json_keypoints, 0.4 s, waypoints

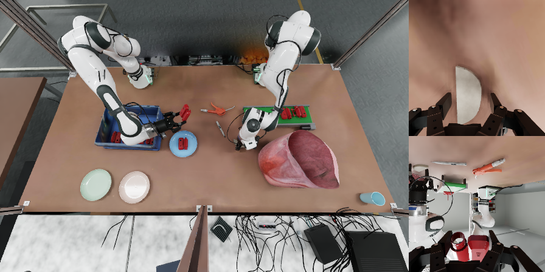R 446 -122 232, -48 86 -14, -87 -49 -4, 66. L 554 258 10, 0 0 -100, 91 -42 0, 68. Camera 869 24 1056, -34 -1 -94, 0 100 -2
{"right": {"points": [504.1, -225.7, 248.4, 483.4, -100.7, 233.9, 408.7, -143.1, 230.2]}, "left": {"points": [554.0, 258.7, 130.0, 593.7, 239.8, 10.0, 513.6, 276.8, 10.1]}}

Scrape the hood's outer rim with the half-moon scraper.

{"right": {"points": [504.2, -225.9, 248.4, 466.2, -110.8, 233.0, 426.3, -133.4, 231.1]}, "left": {"points": [552.5, 259.6, 133.2, 592.0, 240.6, 13.2, 512.1, 277.8, 13.3]}}
